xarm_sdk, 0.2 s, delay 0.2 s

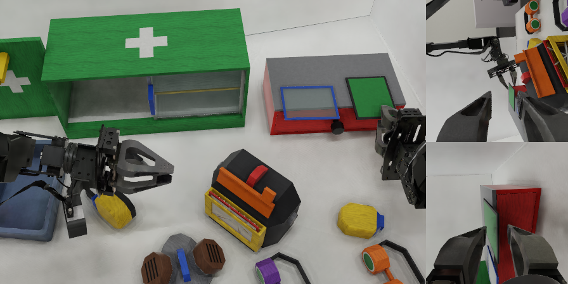R 414 -316 95, 95 -3 -30, -30 1 -96, 29. L 243 105 229, -14 -97 -19, 8 18 -98, 25. Camera -104 59 826, 55 -4 -83, -7 -100 0
right.set_servo_cartesian([414.1, -315.8, 94.6, -107.2, 0.2, -92.0])
right.set_gripper_position(358)
left.set_servo_cartesian([242.8, 104.8, 228.8, -100.8, 2.9, 171.2])
left.set_gripper_position(302)

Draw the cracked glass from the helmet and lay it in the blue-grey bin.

right.set_servo_cartesian([416.9, -313.3, 94.3, -106.8, 0.3, -91.5])
right.set_gripper_position(0)
left.set_servo_cartesian([242.8, 104.8, 228.7, -100.9, 2.9, 171.3])
left.set_gripper_position(312)
